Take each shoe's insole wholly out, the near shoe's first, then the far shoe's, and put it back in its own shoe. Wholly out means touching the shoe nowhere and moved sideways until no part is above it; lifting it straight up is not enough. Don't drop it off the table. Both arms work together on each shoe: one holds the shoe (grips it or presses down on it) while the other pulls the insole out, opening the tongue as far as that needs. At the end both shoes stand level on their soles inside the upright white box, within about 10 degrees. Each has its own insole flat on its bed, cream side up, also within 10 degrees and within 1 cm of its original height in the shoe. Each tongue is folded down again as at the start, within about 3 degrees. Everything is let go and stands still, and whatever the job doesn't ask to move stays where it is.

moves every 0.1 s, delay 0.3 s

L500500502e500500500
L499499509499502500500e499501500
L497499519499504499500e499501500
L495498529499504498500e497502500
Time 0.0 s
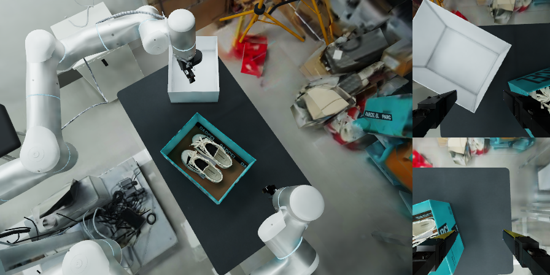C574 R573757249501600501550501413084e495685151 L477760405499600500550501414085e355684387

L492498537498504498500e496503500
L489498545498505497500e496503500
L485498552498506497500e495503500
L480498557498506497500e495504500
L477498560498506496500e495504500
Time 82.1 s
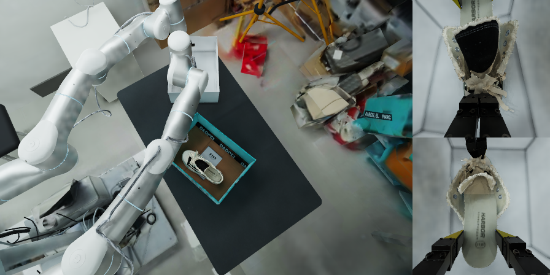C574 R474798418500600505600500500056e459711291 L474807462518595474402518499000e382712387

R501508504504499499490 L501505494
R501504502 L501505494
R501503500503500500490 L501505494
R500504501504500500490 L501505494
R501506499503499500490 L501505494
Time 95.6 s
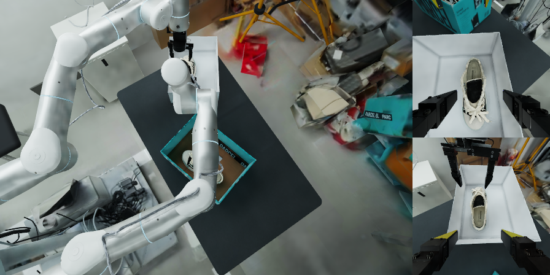C574 R474768402500591541600500500077e497695253 L458768449495595470400496505084e374680384

L447404528503497496500e486464486
L471452519503496497500e489484493
L492492504
L504504497
L503502498
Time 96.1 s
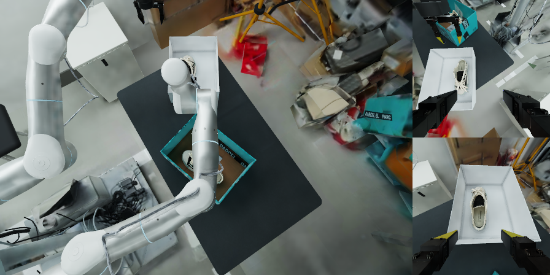C574 R474768402500591541600500500077e497695253 L433729465500596473400500499084e366664380

hold
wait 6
R501499497e501499497
R505498489501495500500e506495488
R511497477501490499500e512491476
R518500463501488499500e517488463
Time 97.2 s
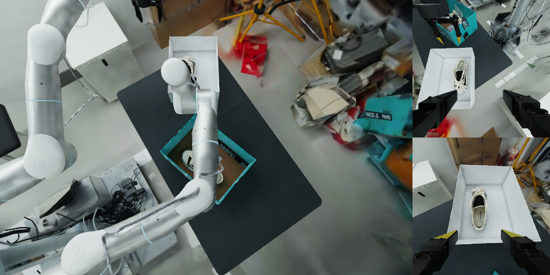C574 R474768402500591541600500500077e499695251 L434730463500596472400500500084e366664379

R520503452502486500500e519487453
R522509441501486500500e519487444
R522515433501487501500e518489439
R518516431502487503500e515492436
R515520430502489504500e511495436
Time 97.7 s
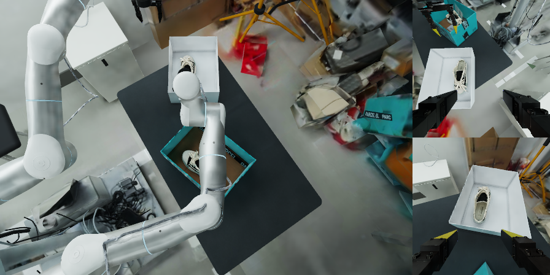C574 R480765385490589544597499525077e504690234 L434730464500596472400500500084e366664379

R510521435502492505500e507497441
R505520443502494505500e504499449
R502516455501496505500e502501461
R500512471500499503500e500501475
R499506488e500501490
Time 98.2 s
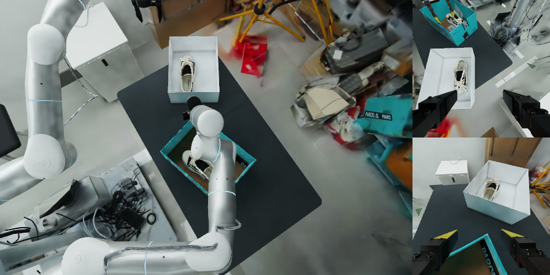C574 R486771356476585547590501544077e510688208 L434730464500596472400500500084e366664379

R498502497
hold
hold
hold
R501501497500499500500e500501498
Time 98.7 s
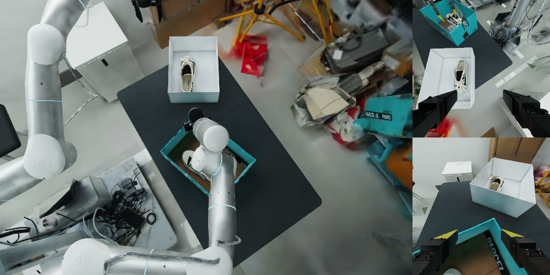C574 R486773349473584547589504544077e510688199 L434730464500596472400500500084e366664379

R505504490500497500500e500501492
R511509480499495500500e499500485
R517513470498494500500e498499479
R519516463499493501500e497499473
R520517456499492501500e496499468
R519520450499491502500e495500464
R517518449501490503500e493500462
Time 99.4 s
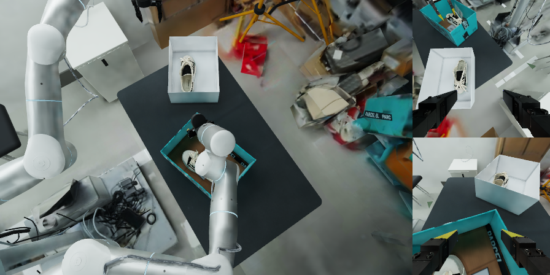C574 R491777339468584544583503555077e509688191 L434730464500596472400500500084e366664379

R515518447502490503500e491500462
R511517447503491504500e490500462
R508515449503492505500e489501464
R505514453504492504500e489502467
R503511461505493504500e489502471
